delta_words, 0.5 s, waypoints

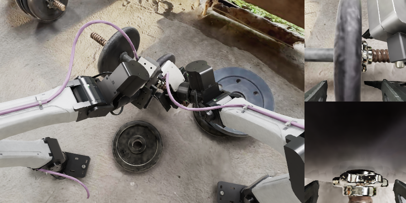R 39 649 316, -64 60 48, 61 0 80, 83. L -17 590 292, 42 71 56, 79 0 -61, 60. Camera 758, 1 93 37, 100 -1 0

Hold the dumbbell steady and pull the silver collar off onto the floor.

R left 2 up 3 away 7 cw 1 close 1 L down 2 cw 1
